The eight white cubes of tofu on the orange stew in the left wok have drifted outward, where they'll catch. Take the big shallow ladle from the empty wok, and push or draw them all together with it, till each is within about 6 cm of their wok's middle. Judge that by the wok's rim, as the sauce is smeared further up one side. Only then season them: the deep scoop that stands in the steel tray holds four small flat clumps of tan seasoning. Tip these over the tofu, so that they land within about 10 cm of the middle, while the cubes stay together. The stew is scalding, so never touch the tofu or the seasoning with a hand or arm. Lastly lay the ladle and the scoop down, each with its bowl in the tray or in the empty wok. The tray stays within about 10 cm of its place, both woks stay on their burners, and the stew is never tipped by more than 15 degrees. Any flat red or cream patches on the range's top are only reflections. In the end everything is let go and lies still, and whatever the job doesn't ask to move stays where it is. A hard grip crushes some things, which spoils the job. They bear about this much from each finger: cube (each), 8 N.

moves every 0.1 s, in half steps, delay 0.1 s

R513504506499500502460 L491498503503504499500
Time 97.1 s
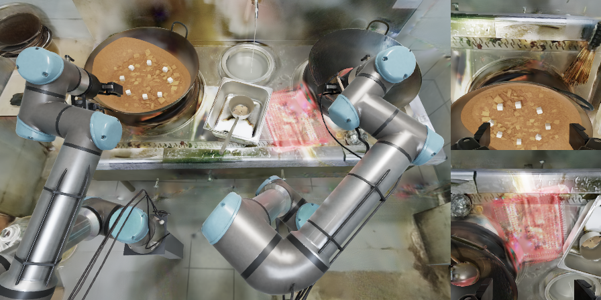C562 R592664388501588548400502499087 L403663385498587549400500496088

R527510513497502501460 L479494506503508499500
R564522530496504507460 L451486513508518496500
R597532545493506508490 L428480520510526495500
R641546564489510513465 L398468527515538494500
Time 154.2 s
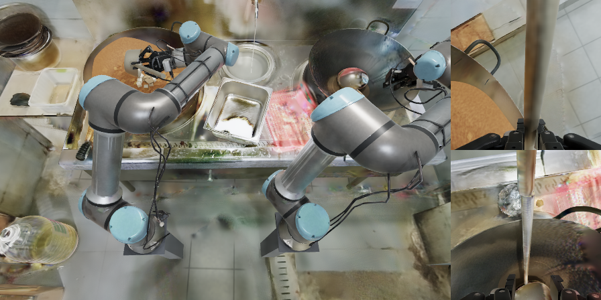C562 R668693422490596527402485515042 L406689445401513496487413547015

L524488510473522531490
L517494506480514521490
L511496504487510515490
L508498501493506508490
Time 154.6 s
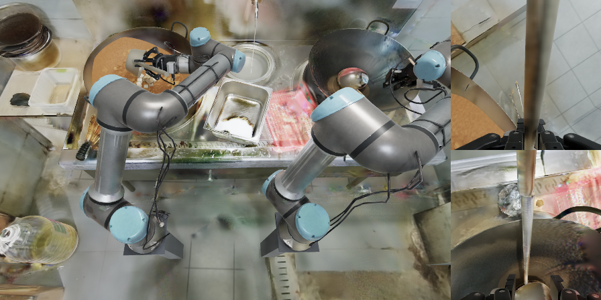C562 R668693422490596527402485515042 L409687447400500505503418557015

L504500499496502505490
hold
hold
hold
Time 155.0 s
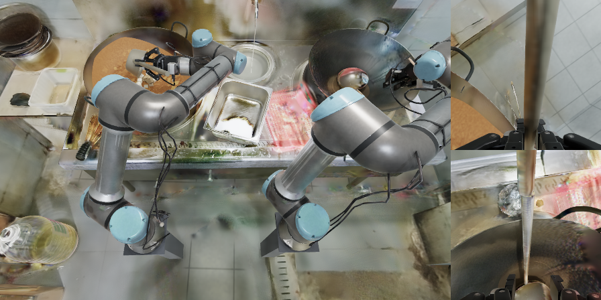C562 R668693422490596527402485515042 L409687447400497507506419559015

hold
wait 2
L496498499507496492490
L493498496511492485490
L482494490526480466490
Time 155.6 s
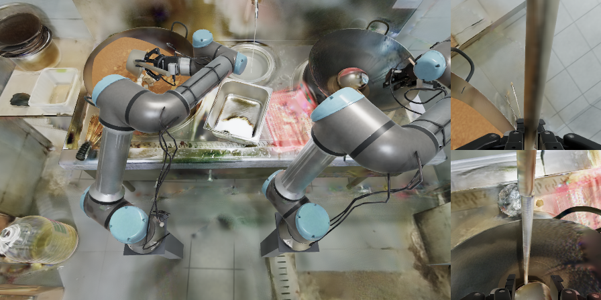C562 R668693422490596527402485515042 L410687447400497506506419559015

L470490482539470452490
L466488476553458435490
L463486471566450423490
L490488472573444413490
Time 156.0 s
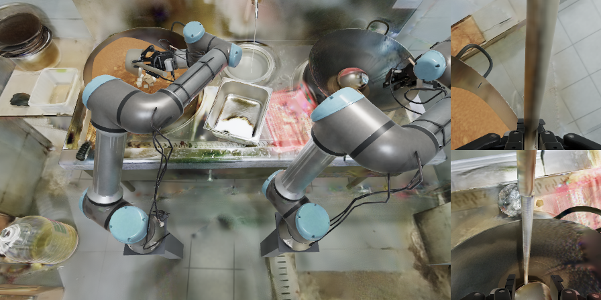C562 R668693422490596527402485515042 L407686445401514496485413546015

L517490474578440406490
L562496478578440404490
L597498482576442405490
L627500485576442403490
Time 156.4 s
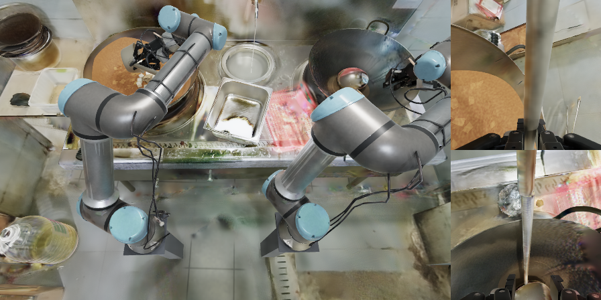C562 R668693422490596527402485515042 L408686441416552483446417510015

L648500486579442402490
L659502485579440402490
L664500487580440400490
L668498484574446404490
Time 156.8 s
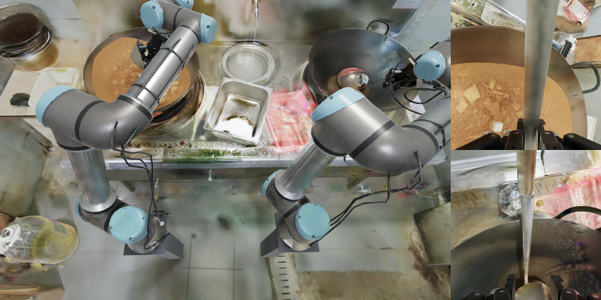C562 R668693422490596527402485515042 L425687438448585489420448470014

L668496482568454409490
L686494473556470420490
L702494464545486427490
L719492455536502436490
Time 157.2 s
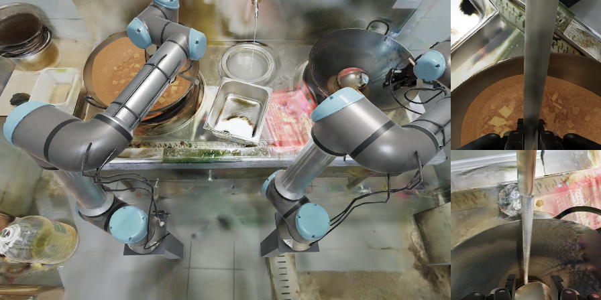C562 R668693422490596527402485515042 L446687437484598509417492445014

L730492448529514444490
L734498443525524449490
L735506441521532454490
L711534441517544461490
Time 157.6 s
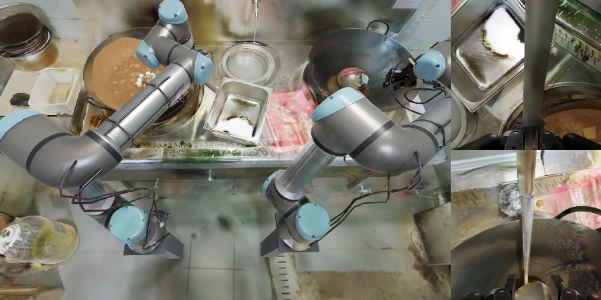C562 R668693422490596527402485515042 L473687431509597522416520449014

L687562444513556468490
L657610447507570479490
L632648451504580487490
L617682459503578492490
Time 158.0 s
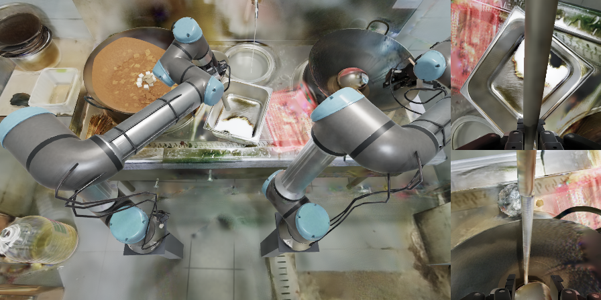C562 R668693422490596527402485515042 L496694425528593523411534469014

L607702464501574496490
L594704470501558498490
L582700476503546499490
L559694482503530499490
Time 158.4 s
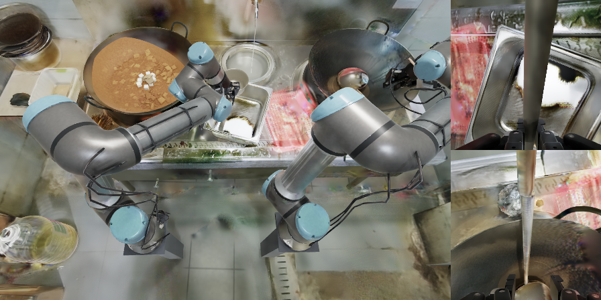C562 R668693422490596527402485515042 L510717420535592514407536497014

L540690488502520501490
L524674491500512500490
L513662494
L506632496
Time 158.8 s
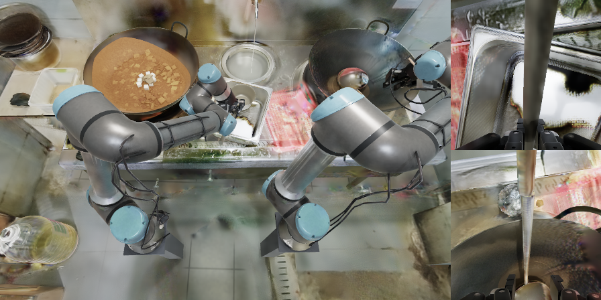C562 R668693422490596527402485515042 L516739419537592511407536507014

L501606498
L499574497
L498552499
L498532499
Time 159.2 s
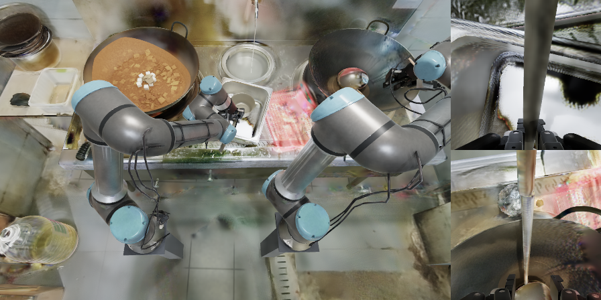C562 R668693422490596527402485515042 L517753418537592510407536508014

L498518499
L498510499
L498504499
hold
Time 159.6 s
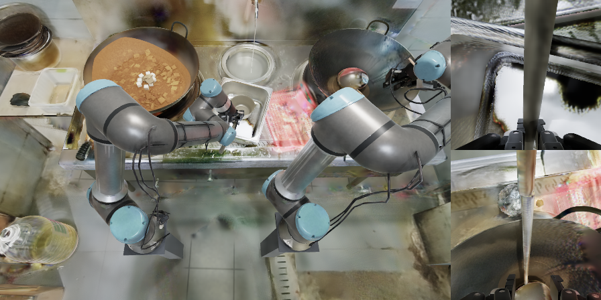C562 R668693422490596527402485515042 L517756418537592510407536508014

hold
hold
hold
L499498502502498501528
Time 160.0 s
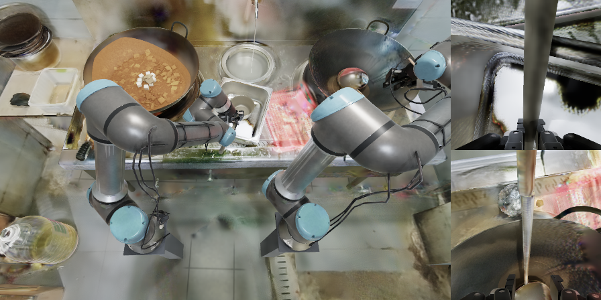C562 R668693422490596527402485515042 L516756418537592510407536508014

L499498502500498500528
L499498502500498500528
L500498500500500500528
L498490499500500500517
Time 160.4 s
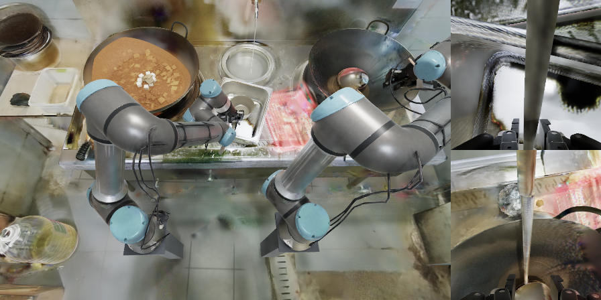C562 R668693422490596527402485515042 L516756418537592511407536507034

L494484498
L485458495
L477434492
L466402489
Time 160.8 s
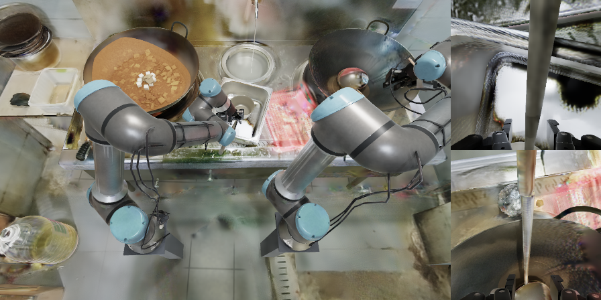C562 R668693422490596527402485515042 L516754418537592511407536507043

L458376488
L454360487
L452348486
L458368488
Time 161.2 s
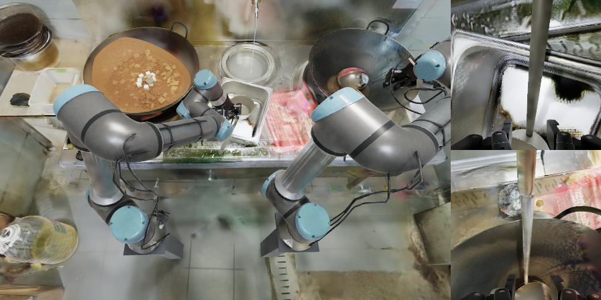C562 R668693422490596527402485515042 L511740417537592511407536507043

L465390491
L477426494
L484454497
L492476499
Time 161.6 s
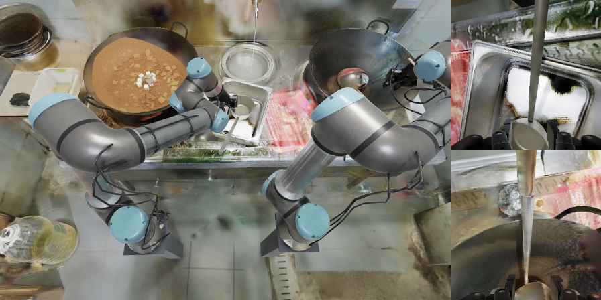C562 R668693422490596527402485515042 L507727415537592511407536507043

L496488501
L498494499
hold
hold
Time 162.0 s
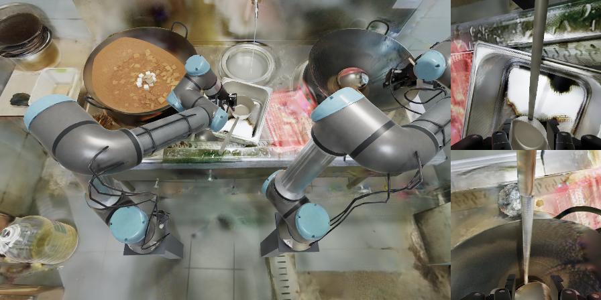C562 R668693422490596527402485515042 L506725415537592511407536507043

hold
hold
hold
hold
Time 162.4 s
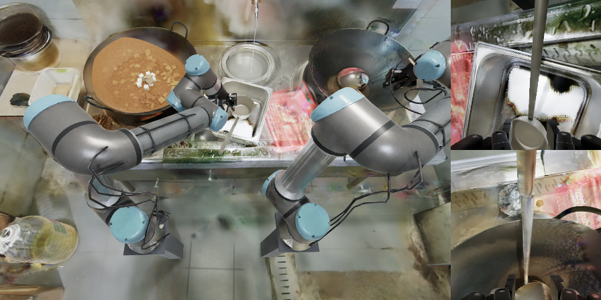C562 R668693422490596527402485515042 L506724415537592511407536507043

hold
hold
hold
hold
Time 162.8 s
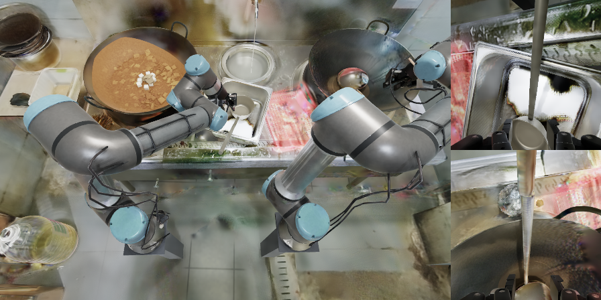C562 R668693422490596527402485515042 L506724415537592511407536507043

hold
hold
hold
hold
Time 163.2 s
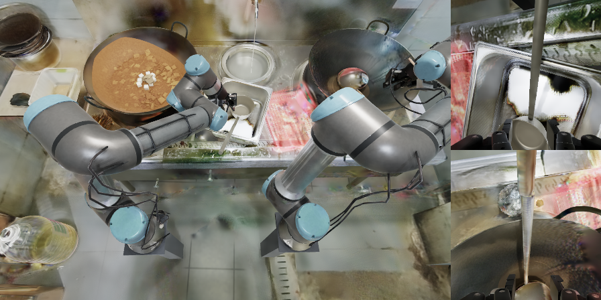C562 R668693422490596527402485515042 L506724415537592511407536507043

done
